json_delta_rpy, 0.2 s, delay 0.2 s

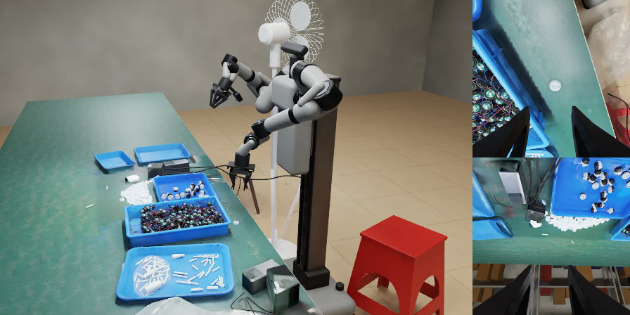R 272 -250 350, 54 0 -84, -1 100 -1, 31. L 314 194 128, 12 4 -99, -89 46 -9, 37. Camera 890 1690 836, -33 -88 -34, -94 35 0

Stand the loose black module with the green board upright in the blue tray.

{"right": {"grip": 0.34}, "left": {"position": {"x": 0.7, "y": 6.0, "z": -7.1}, "rotation": {"roll": 1.4, "pitch": -1.4, "yaw": -7.6}}}
